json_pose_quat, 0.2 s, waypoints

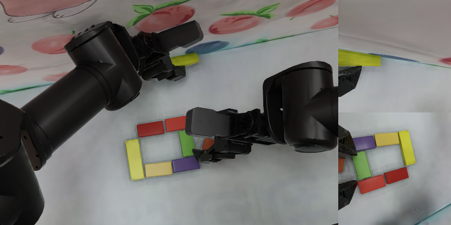R 291 -41 52, 13 43 -89, 96 -29 0, 47. L 478 -38 47, 16 -43 -89, -98 -18 -9, 30. Camera 177 45 1011, 19 -4 -98, -20 -98 0
{"right": {"position": [0.291, -0.041, 0.052], "rotation": [0.137, -0.780, -0.582, -0.186], "gripper": 0.047}, "left": {"position": [0.478, -0.038, 0.047], "rotation": [0.116, 0.741, -0.629, 0.206], "gripper": 0.030}}

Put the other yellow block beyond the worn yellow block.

{"right": {"position": [0.291, -0.042, 0.052], "rotation": [0.136, -0.780, -0.581, -0.186], "gripper": 0.048}, "left": {"position": [0.482, -0.037, 0.050], "rotation": [0.115, 0.742, -0.627, 0.208], "gripper": 0.000}}
